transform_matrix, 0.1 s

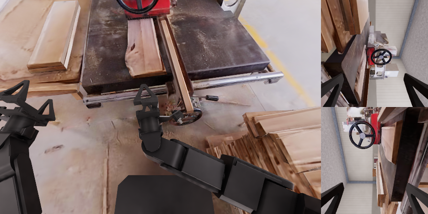R 486 75 85, 98 18 0, 0 0 -100, 100. L 480 413 110, 100 -3 1, -1 0 100, 99. Base. Camera 218 25 481, 50 0 -87, 0 -100 0
right matrix: 0.178 -0.004 0.984 0.486 -0.984 -0.005 0.178 0.075 0.004 -1.000 -0.004 0.085; gripper: 0.100
left matrix: 0.035 -0.006 0.999 0.480 0.999 -0.002 -0.035 0.413 0.002 1.000 0.005 0.110; gripper: 0.099
base: 0.000 0.000 0.000

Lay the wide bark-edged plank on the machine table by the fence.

done
